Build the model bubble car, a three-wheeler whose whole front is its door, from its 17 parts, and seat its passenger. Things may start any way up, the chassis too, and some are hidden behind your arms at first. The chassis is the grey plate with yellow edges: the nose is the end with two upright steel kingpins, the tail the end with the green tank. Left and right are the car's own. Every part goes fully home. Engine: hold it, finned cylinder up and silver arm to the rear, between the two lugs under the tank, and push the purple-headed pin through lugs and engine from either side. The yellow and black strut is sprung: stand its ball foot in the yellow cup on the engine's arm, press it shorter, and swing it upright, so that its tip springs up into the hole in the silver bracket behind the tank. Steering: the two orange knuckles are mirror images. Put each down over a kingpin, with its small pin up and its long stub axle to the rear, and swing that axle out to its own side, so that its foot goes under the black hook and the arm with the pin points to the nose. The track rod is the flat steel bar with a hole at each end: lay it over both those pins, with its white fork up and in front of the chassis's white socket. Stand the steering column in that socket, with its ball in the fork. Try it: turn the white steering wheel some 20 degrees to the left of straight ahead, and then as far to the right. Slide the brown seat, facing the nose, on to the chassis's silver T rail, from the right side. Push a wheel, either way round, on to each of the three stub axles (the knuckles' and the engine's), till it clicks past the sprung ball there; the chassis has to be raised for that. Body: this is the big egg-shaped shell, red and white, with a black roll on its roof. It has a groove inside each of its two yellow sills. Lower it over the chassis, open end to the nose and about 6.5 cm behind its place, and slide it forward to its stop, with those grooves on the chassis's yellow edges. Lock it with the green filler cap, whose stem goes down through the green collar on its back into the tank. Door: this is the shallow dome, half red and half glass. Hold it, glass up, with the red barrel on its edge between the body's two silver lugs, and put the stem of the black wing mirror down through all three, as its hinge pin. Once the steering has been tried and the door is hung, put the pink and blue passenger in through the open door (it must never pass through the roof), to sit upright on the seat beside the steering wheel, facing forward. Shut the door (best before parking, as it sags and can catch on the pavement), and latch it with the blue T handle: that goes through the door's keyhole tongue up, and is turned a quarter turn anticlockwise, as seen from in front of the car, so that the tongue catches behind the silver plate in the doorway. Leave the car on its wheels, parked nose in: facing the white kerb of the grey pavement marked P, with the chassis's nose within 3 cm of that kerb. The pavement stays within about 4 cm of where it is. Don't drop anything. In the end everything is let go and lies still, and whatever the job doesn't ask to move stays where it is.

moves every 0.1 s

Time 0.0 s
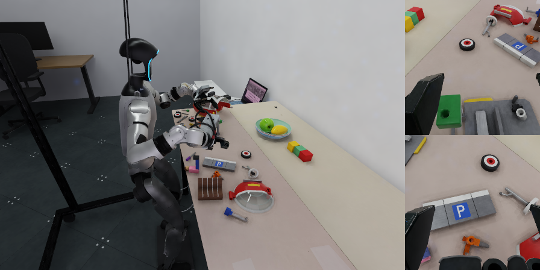C532 R519611408548558566585490448082e456599373 L515611481554532422418498443081e449611518

R501498495497502502500 L495502505504499501500
R502496489494504505500 L491504509507498503500
R502492482491509508500 L484500520512496504500
R503488478490511509500 L480495528515494504500
R502490483493509507500 L484494523511495503500
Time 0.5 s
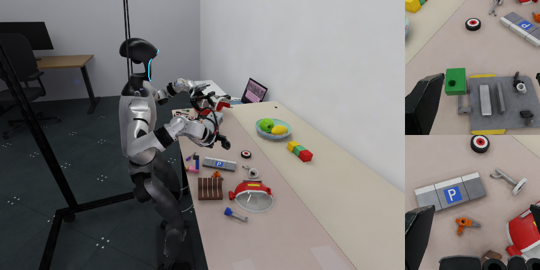C532 R520608402547570553581490442082e458592372 L509611488555546430421503439081e445607522

R501487484494509506500 L483489521510495502500
R500485484494511506500 L481485523510494502500
R500483485494511506500 L480484526511493502500
R499479484494514507500 L475479524512492503500
R497473483492516507500 L468474525514491504500
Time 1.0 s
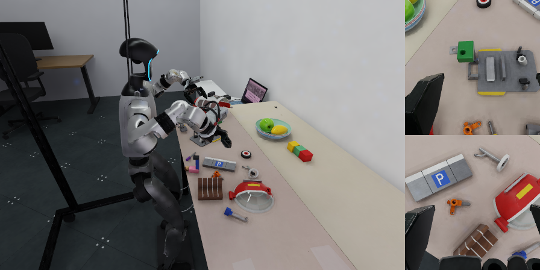C532 R520601395547580536572489431082e460581372 L500605498559559445426511433081e438598527

R495468484492519506500 L464474520517491505500
R493466487493520505500 L465476515517492505500
R495476493497514503500 L474482509515493504500
R497489497500507501500 L483488507512494503500
R499498499502503501500 L489493505508495502500
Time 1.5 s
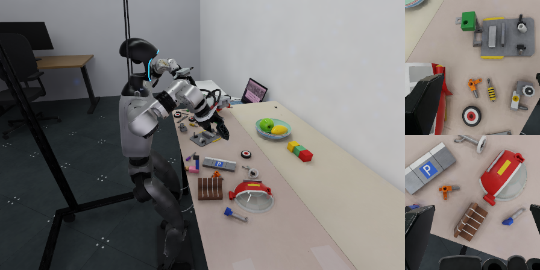C532 R518592391548586520558486420082e461570375 L487596503558574466431523432081e431585529

R500498499 L492494505507496502500
R500498499 L495496504504497501500
L497495505506497501500
L497495505508497500500e492482497
R501499499 L497493506511496500500e490477496
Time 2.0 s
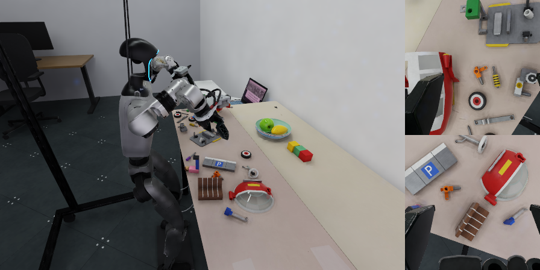C532 R518591391547586520558487419082e461570375 L485594504558578477432531433081e429579529

L497494503508498500500
L500494502504498499500
L501498503
L502499504
L502499505
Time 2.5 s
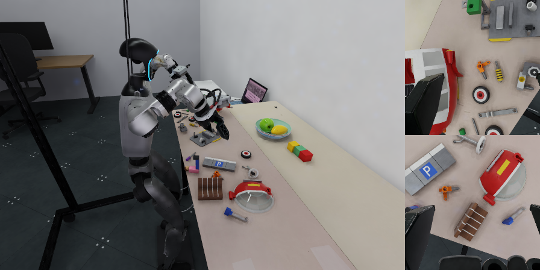C532 R518591391548586520557486419082e461570375 L484593504558579482432535435081e428575528

L502499504
L502499504
L501499502
hold
hold
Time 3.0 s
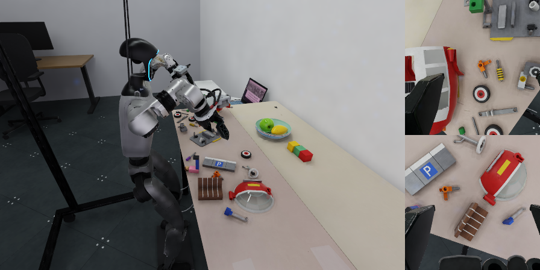C532 R518591391548586520557486419082e461570375 L484593504558579482433534434081e428575528

hold
R503512497501496500460
R505524495502493500460
R509534499501489500460
R511536504499487500470
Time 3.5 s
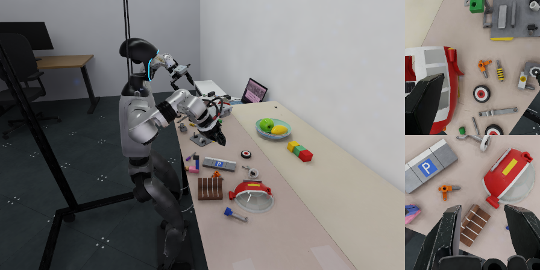C532 R520600390545586525563489423031e461575373 L484593504558579483433534434081e428575528

R511538510500485501483
R512537517501484501494
R513535523501484501500
R512534526501484502500
R505527517501490503500
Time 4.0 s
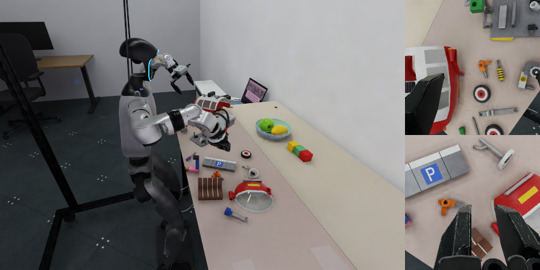C532 R526612398540585535578489438020e465577375 L484593505558579483433535434081e428575528

R502529518499490504500
R503527524498489504500
R509525532498485501500
R504518518497491502500
R503516519497491502500
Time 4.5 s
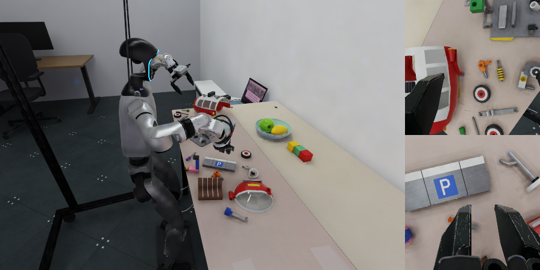C532 R528623409530586540587493451020e472585378 L484593505558579483433534434081e428575528

R505513528498488501500
R507515537498485501500
R504512521497491500500
R503509523497490500500
R502508531498487500500
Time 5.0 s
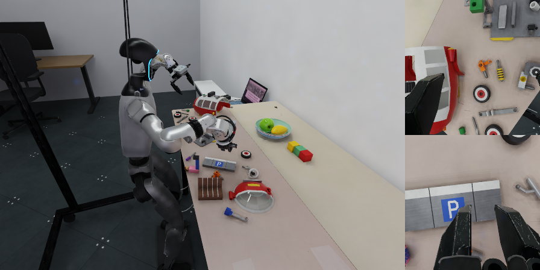C532 R530628421521588543594494465020e480590384 L484593504558579483433534434081e428575528

R503508540498485500500
R500509539496485501500
R499507540495484501500
R498506536495485501500
R495506535494485501500
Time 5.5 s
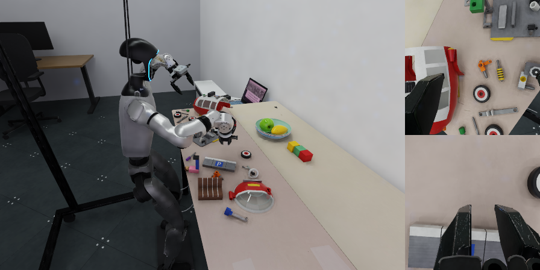C532 R529632438509590542599497486020e488593395 L484593504558579483433534434081e428575528

R493505538494483501500
R494503533494485500500
R492502532493485500500
R489502535491484500500
R490501530493486499500
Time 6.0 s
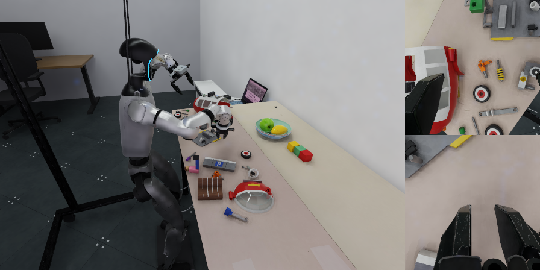C532 R525634453498594533600500508020e493592408 L484593504558579483433534434081e428575528

R490501526491486498500
R487501529490484498500
R483500535487481498500
R484501529486482497500
R484501525485483495500
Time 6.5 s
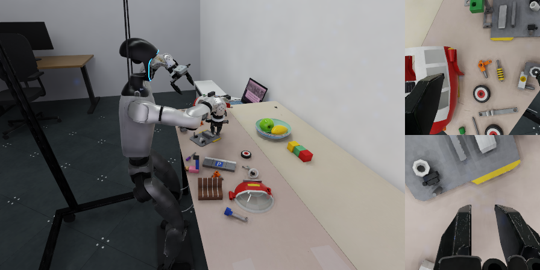C532 R519636465493599516595502530020e494590422 L484593504558579483433534434081e428575528

R484502523485483494500e496486535
R485501520484484492500e493485534
R484501518485484493500
R489502510490489495500
R492500509491491495500
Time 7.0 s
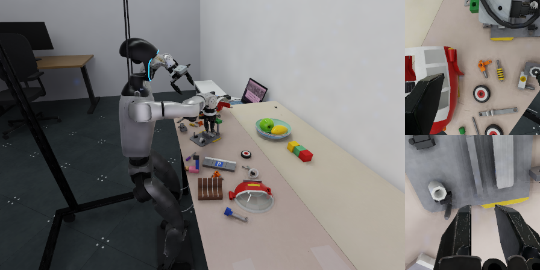C532 R512637473500600495588502548020e492586435 L484593504558579483433534434081e428575528

R492499510492490494500
R491499512491489493500
R496498507494492494500e494490513
R497498506495493495500e494490512
R494499506495493496500
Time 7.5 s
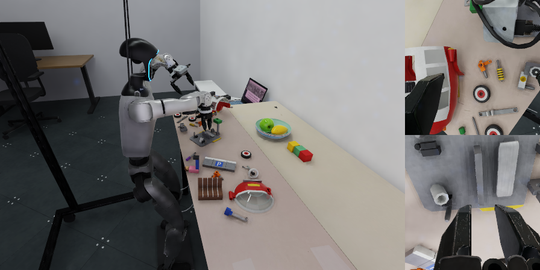C532 R509637476508599486583502556020e489584441 L484593504558579483433534434081e428575528

R492502507495492496500
R493500507495492495500
R494499507495493495500
R496498506496494496500
R501497503497497497500
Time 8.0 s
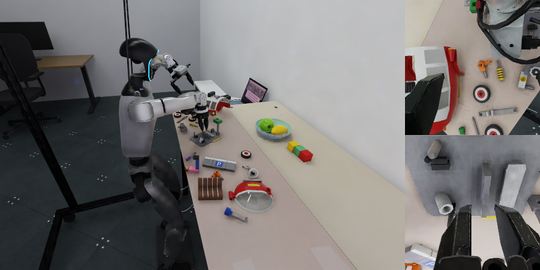C532 R506639478512597481578502562020e487584445 L484593504558579483433534434081e428575527

R502497502498498498500e497493504
R501497503499497498500e497493504
R498499502
R498500501
hold
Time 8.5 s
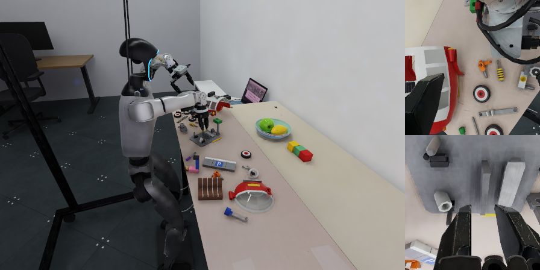C532 R507638478514597480577502563020e486583446 L484593504558579483433534434081e428575527

hold
hold
hold
hold
hold
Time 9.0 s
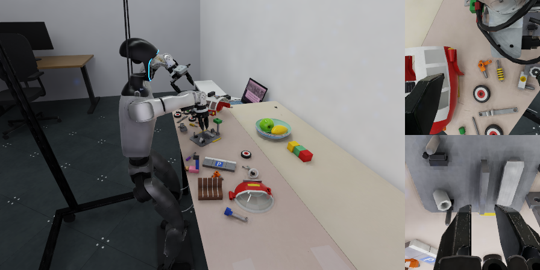C532 R507638478514597480577502564020e486583446 L484593504558579483433534434081e428575527

R501507500
R502514499
R503513499
R504512498
R504511498
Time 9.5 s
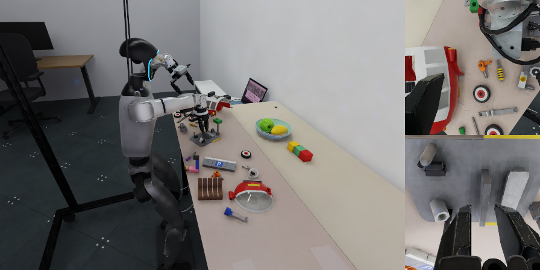C532 R507642478514597480577503564020e485585446 L484593504558579483433534434081e428575527

R504511498
R504509498
R503507498
R503507498
R503508498
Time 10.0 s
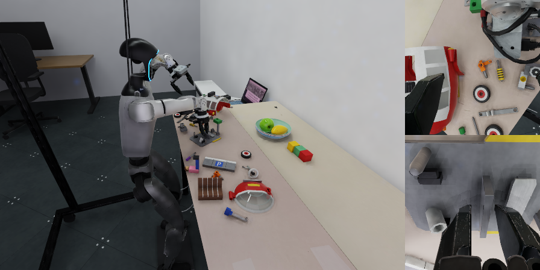C532 R507646478514597480577502564020e485588446 L484593504558579483433534434081e428575527

R503509497
R503506497
R503503498500499500480
R503501499500500500480
R502501498499500500492
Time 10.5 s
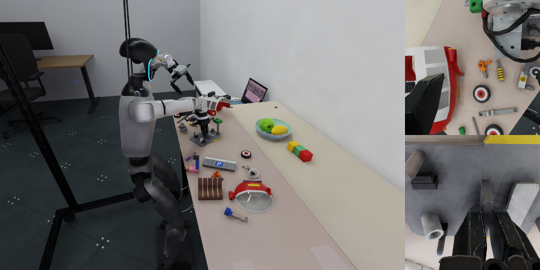C532 R508647478514597481576502565006e485589446 L484593504558579483433534434081e428575527

R501502498499501500495
R501502498499500500495
R501501498499500500495
R500501498
R500501498
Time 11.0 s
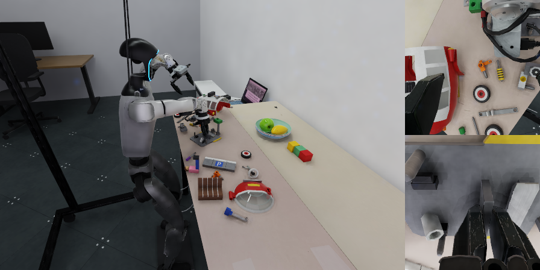C532 R508647478514597481576502565006e485589446 L484593504558579483433534434081e428575527

R500501498
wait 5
R500490499
R499479500
R499478502
R499482507503500499495
R500487505503493502495
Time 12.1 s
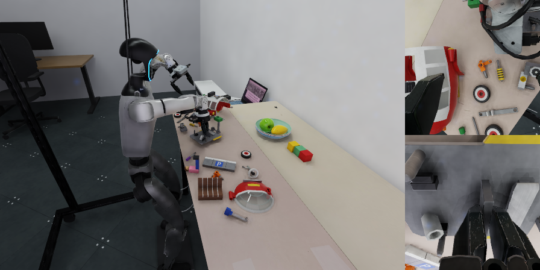C532 R508643476513597478576505565006e486586445 L484593504558579483433534434081e428575527

R502488503503485504495
R502487504503479505495
R500487506503477506495
R501486505504477505495
R501486504504476505495
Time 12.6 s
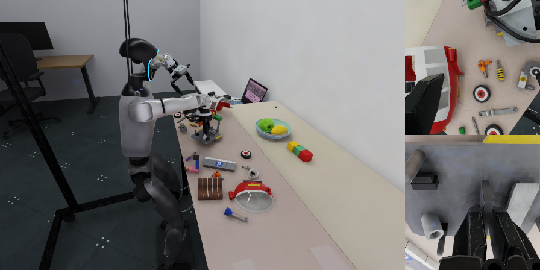C532 R509640473508598481556511582006e490583439 L484593504558579483433534434081e428575527

R499485504504476505495e504484491
R498484504505476505495e503484492
R497485502505477506495
R496487501505477507495
R496486501505476506495
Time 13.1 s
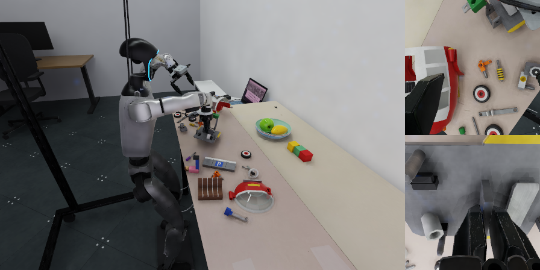C532 R509637470504599486526513596006e492579434 L484593504558579483433534434081e428575527

R498485500506476504495
R500484499506476503495
R499484499506476503495
R497484499506475502495
R499484498506476501495
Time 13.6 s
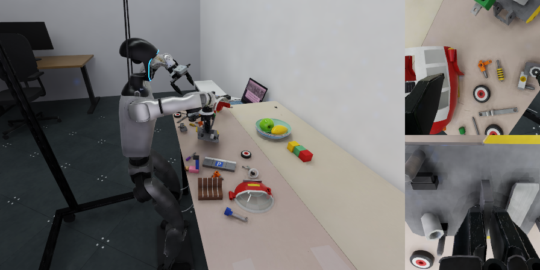C532 R510634464502599489494511599006e494577429 L484593504558579483433534434081e428575527

R498485497506476501495
R497486499506475501495
R499486497506476501495
R497487498505476501495
R498488498505476500495
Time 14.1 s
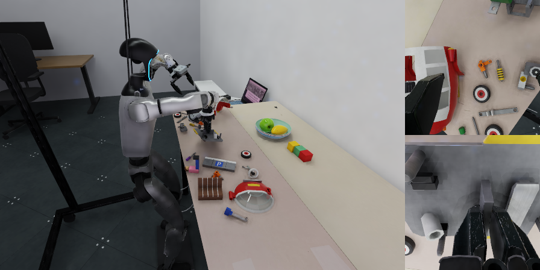C532 R509631459502600493461508592006e494576425 L484593504558579483433534434081e428575527

R497489498505476500495
R497490499505476500495
R496491499505477501495
R498495503507477500495
R501499507508478500495
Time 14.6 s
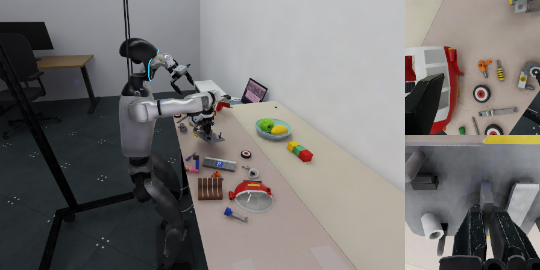C532 R509632456503600498433504574006e495578423 L484593504558579483433534434081e428575527

R511506515511481497495
R518509519513485495495
R521508518513489494495
R523503514510492492495e500498502
R520500513508493492495e501488501
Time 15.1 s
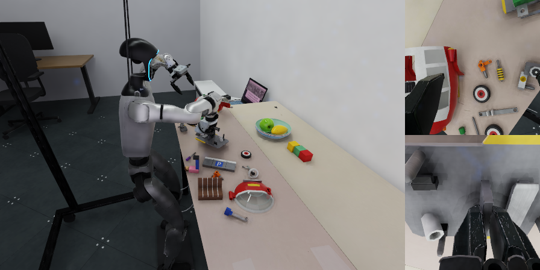C532 R515639460506599511421498561006e495587425 L484593504558579483433534434081e428575527

R515501515507493494495
R510503514506493496495
R509499512506494496495
R508497512506495497495
R507497513506496497495
